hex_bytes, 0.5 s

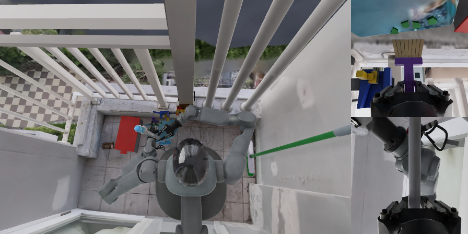R -211 1326 215, -80 10 -60, 60 9 -79, 23. L -269 1534 402, 2 42 91, -100 0 3, 20. Camera 1834, -6 96 27, 100 7 0

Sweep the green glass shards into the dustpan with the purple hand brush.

800800800800800800FFF7ED7FE81F800800800FFF
